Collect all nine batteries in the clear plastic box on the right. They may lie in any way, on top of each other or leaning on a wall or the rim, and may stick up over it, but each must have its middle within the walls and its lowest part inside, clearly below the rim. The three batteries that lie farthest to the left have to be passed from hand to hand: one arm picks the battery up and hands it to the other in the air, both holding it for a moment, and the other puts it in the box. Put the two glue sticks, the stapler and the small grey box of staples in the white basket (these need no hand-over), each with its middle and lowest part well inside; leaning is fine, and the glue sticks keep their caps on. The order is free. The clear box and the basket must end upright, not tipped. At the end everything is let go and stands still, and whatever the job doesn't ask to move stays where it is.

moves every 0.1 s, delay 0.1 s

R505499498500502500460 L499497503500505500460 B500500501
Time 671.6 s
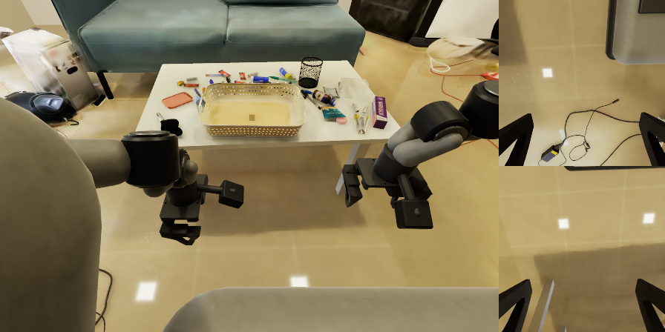C546 R560603323500600500400500501089e621537263 L470615318500600497501497400089e414527267

R511497495500504500460 L499494509501509500460
R524495491500507499464 L495488517501518500464
R532494487499510499485 L491483523502526501485
R547491483499514498500 L488477530503533501500e504476494
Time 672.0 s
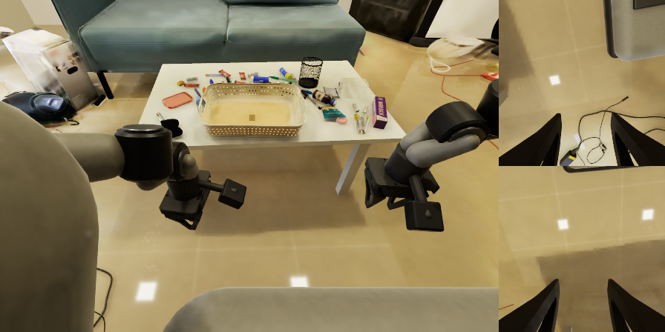C546 R567601320497600500401497510039e619523259 L470612321502600496475496403039e414523266

R555488480500517497500 L488473535503538501500e505480499
R559485480501517496500 L489470537503540501500
R555484482501516497500e478460470 L493472535502540500500
R548487485501515498500e485477474 L494477530502536500500
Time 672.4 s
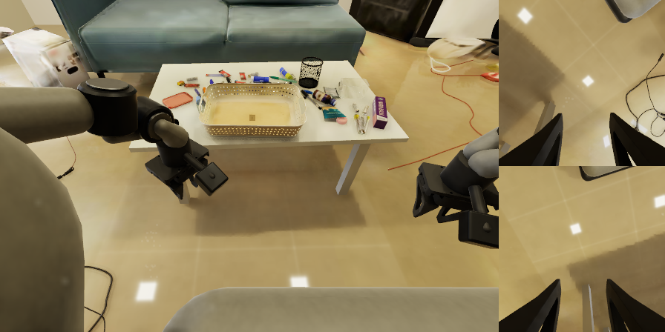C546 R588598311499600499406499533039e612498249 L466602334501600497427499432039e416518267

R541487489501512499500 L495480527502532501500
R530488491501509500500 L497485521501526501500
R528491490500509499500 L498488519501521500500
R518494492500506500500 L499493512500515500500
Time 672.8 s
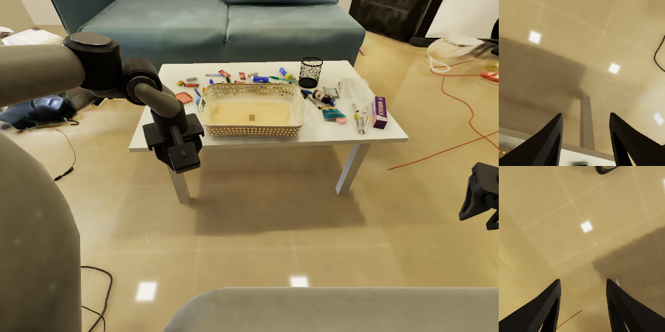C546 R601594307500600500411500546039e608493243 L463594343501600499407500464039e417520272

R514495495500504500500 L500495510500510501500
R506497497e501502494 L501497505501506501500
R503498498e502503495 L501498504
L501499502
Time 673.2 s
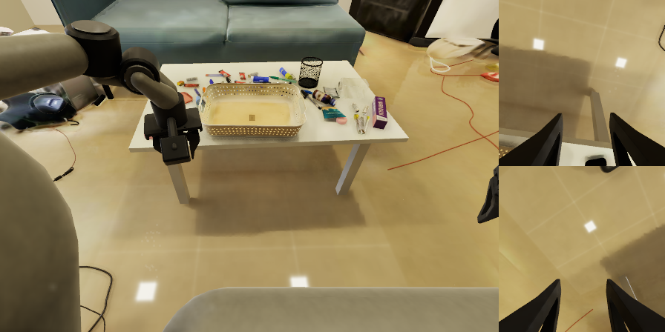C546 R605593306499600500413499550039e607491241 L463593345500600499404499473039e418521275

L501499502
L501499502
L500499502
L501499502
hold
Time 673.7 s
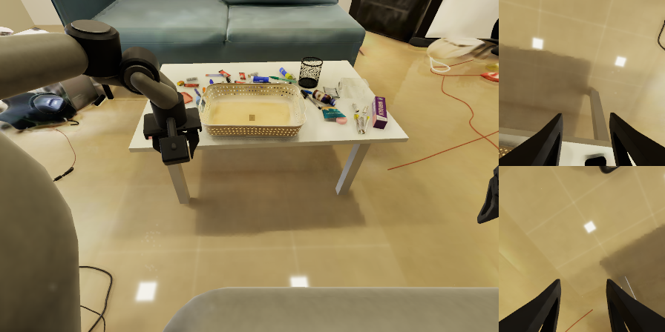C546 R605593306499600500413499550039e607492241 L463593345499600499404499473039e418521276

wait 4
B505500500
B510500500
B515499500
B518499500
B519499500
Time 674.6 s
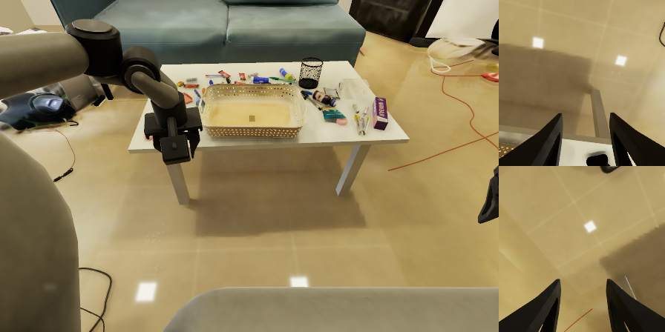C546 R605593307499600500413500549039e607492242 L463593347499600500404499473039e418521277

B519499500
B519499500
B519498500
B519498500
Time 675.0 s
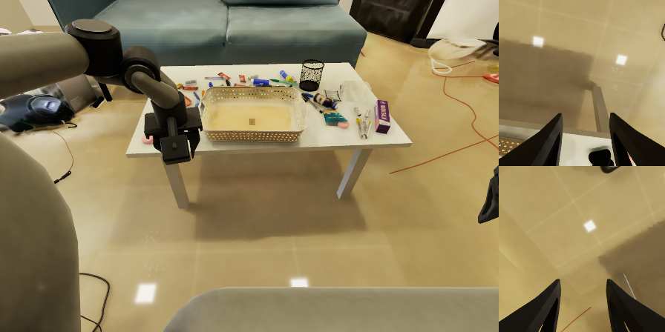C546 R606593306499600500413500550039e608492241 L465593347499600500403499474039e420521277

B519498500
B519498500
B519498500
B519498500
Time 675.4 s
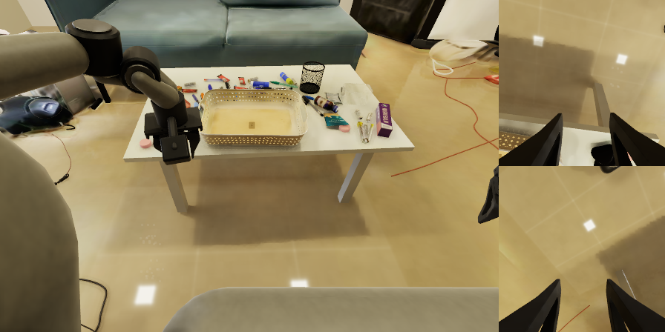C546 R610594309499600500413500550039e612492244 L468594349499600500404499474039e423522279

B519498500
B519499500
B519499500
B519499500
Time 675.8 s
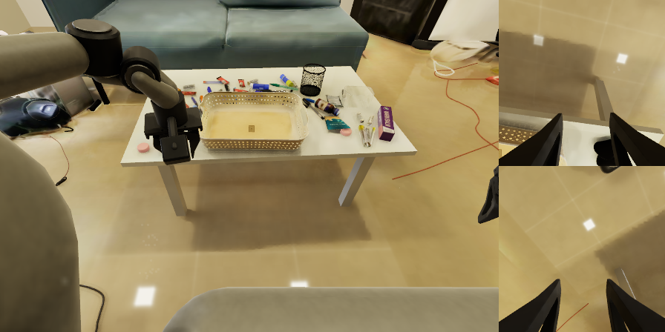C546 R602594309499600500412500548039e605493244 L460594347499600500404499472039e416522277

B519498500
B519498500
B519498500
B519498500
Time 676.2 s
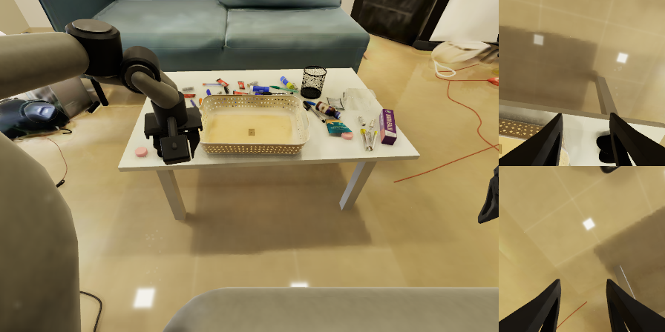C546 R605592305499600500414500550039e607491240 L464592346499600500403499474039e419521277

B519498500
B519498500
B519498500
B519499500
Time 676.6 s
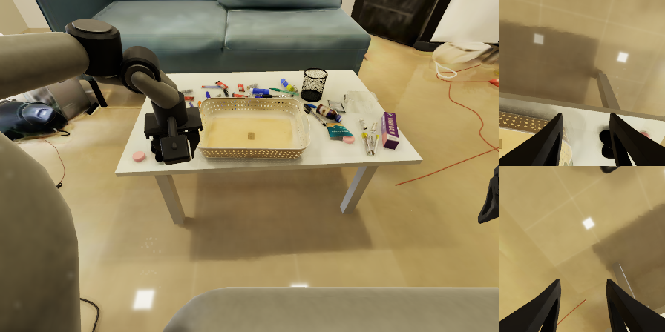C546 R608593306499600500414500550039e610491241 L467593347499600500403499474039e422521278

B519499500
B519499500
B518498500
B518498500
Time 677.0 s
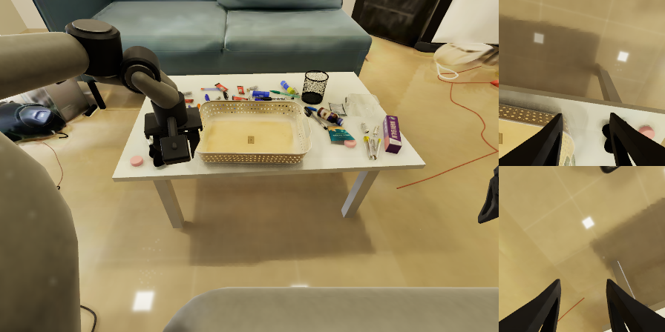C546 R606596307499600500413500550039e608495241 L465596347499600500403499474039e420524278

B518498500
B519498500
B519498500
B519498500
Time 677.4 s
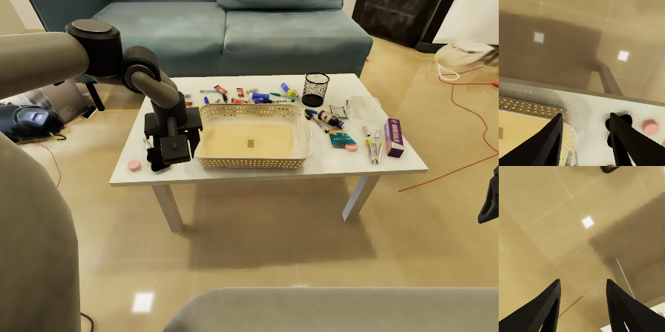C547 R607595305499600500414500550039e609493240 L466594346499600500403499474039e421523276

B519498500
B519499500
B519499500
B519499500
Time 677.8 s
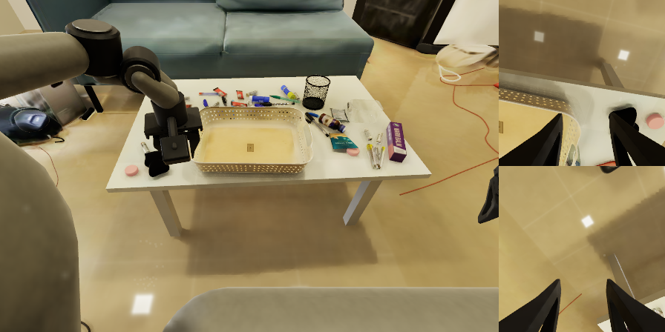C546 R604594305499600500413500550039e606493240 L463594346499600500403499474039e417523276

B519498500
B519498500
B519498500
B519498500
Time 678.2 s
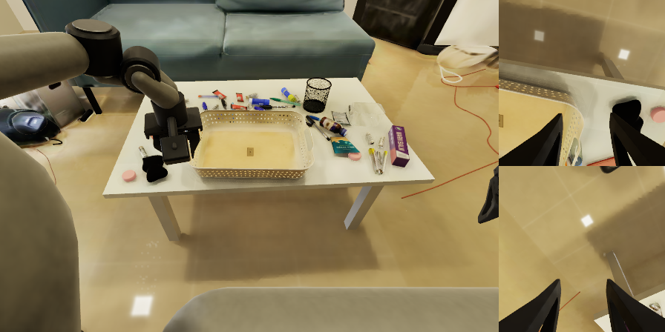C547 R603592308499600500414500550039e605490243 L462592350499600500403499474039e417520280

B519498500
B519498500
B519498500
B519498500
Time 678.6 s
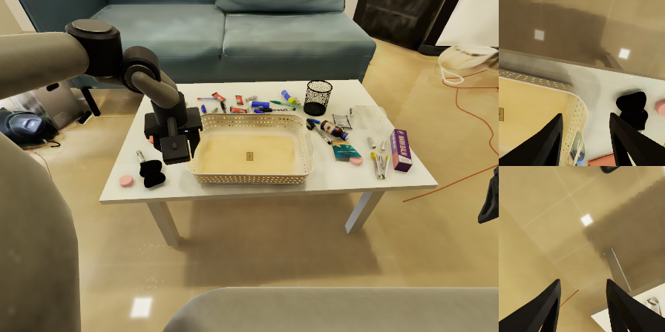C546 R605595307499600500413500550039e607493241 L464595347499600500404499474039e419523277

B519499500
B519499500
B519499500
B519498500
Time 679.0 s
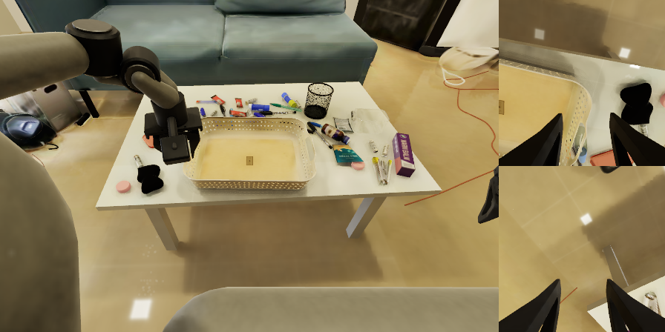C547 R607594304499600500414500551039e608493239 L466594346499600500403499475039e420522277

B519498500
B519498500
B519498500
B519498500
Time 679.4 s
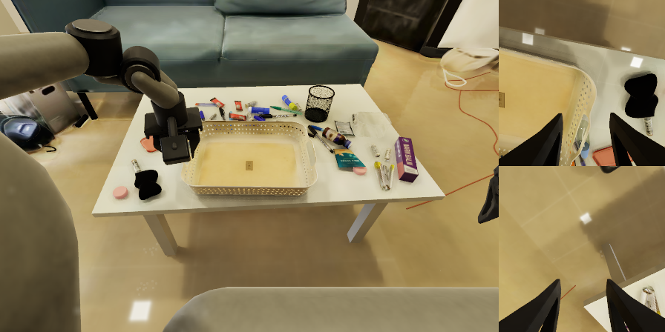C546 R605593305499600500413500550039e606492240 L463593345499600500403499474039e418522276

B519498500
B519498500
B519499500
B518499500
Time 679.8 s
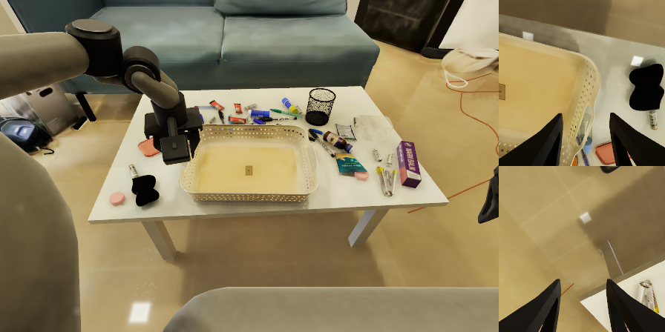C546 R607592306499600500414500550039e609490241 L466592347499600500403499474039e421520278

B518499500
B518498500
B519498500
B519498500
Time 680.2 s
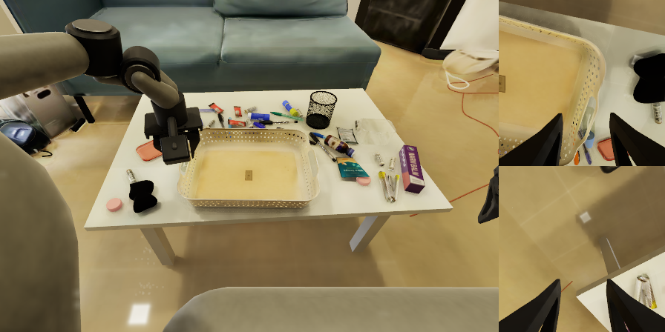C546 R608594305499600500413500550039e610493240 L467594346499600500403499474039e421522276

B519498500
B519498500
B519498500
B519498500
